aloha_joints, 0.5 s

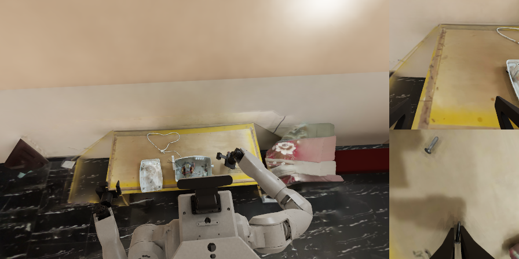R joints -16 -44 40 94 11 -43 58, 505 -208 19, 10 28 -95, 94 -35 0, 7. L joints -35 18 33 -112 22 20 22, 402 528 154, 92 1 -40, 1 -100 -1, 89. Camera -85 38 1514, 51 -3 -86, -9 -100 -2
[-0.609, 0.311, 0.572, -1.955, 0.389, 0.352, 0.379, 0.99, -0.284, -0.763, 0.707, 1.642, 0.192, -0.756, 1.004, 0.07]

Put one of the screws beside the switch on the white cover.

[-0.609, 0.311, 0.572, -1.955, 0.389, 0.352, 0.379, 0.99, -0.506, -0.705, 0.785, 1.663, 0.223, -0.773, 1.181, 0.00]
